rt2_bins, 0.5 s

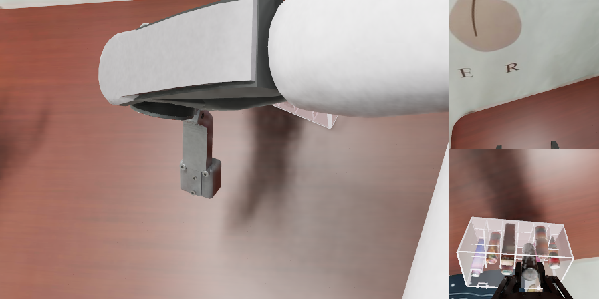R 476 -84 95, 47 -15 -87, 31 95 0, 22. L 471 325 166, 80 -20 -57, -27 -96 -4, 70. Camera 146 -203 707, 33 23 -92, 8 -97 -22

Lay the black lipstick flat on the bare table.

0 125 129 156 128 128 128 195 128 128 128 128 128 128 0
